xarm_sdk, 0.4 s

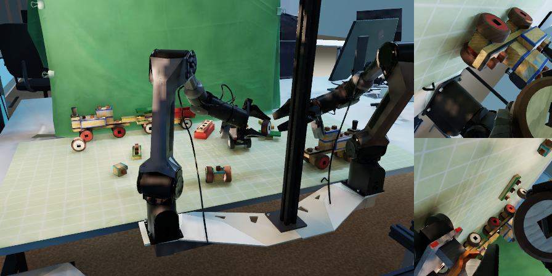R 200 -134 158, 37 83 -43, -42 56 71, 74. L 217 -84 141, -16 -90 -40, 50 -42 75, 51. Camera -689 424 499, 88 -31 -36, -33 -94 0
right.set_servo_cartesian([200.2, -134.3, 158.4, 120.9, 33.7, 174.3])
right.set_gripper_position(634)
left.set_servo_cartesian([216.9, -84.3, 140.8, 118.0, 31.4, 5.7])
left.set_gripper_position(435)

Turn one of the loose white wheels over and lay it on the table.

right.set_servo_cartesian([204.9, -111.8, 149.3, 118.9, 32.2, 174.5])
right.set_gripper_position(629)
left.set_servo_cartesian([216.9, -84.3, 140.7, 117.9, 31.3, 5.6])
left.set_gripper_position(334)
